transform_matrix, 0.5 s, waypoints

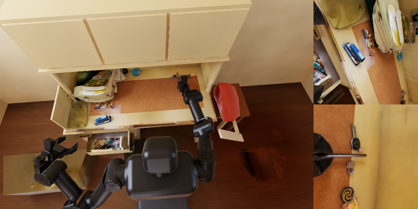R 771 -247 26, 82 5 -57, 7 -100 1, 6. L 262 550 214, 71 -39 -58, -48 -88 1, 94. Camera -100 8 1306, 46 -2 -89, -8 -100 -2
right matrix: 0.570 0.074 0.818 0.771 0.053 -0.997 0.054 -0.247 0.820 0.012 -0.572 0.026; gripper: 0.006
left matrix: 0.514 -0.477 0.713 0.262 -0.269 -0.879 -0.394 0.550 0.815 0.011 -0.580 0.214; gripper: 0.094

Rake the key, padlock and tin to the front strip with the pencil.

right matrix: 0.554 0.068 0.830 0.781 0.040 -0.998 0.055 -0.248 0.831 0.003 -0.556 0.033; gripper: 0.000
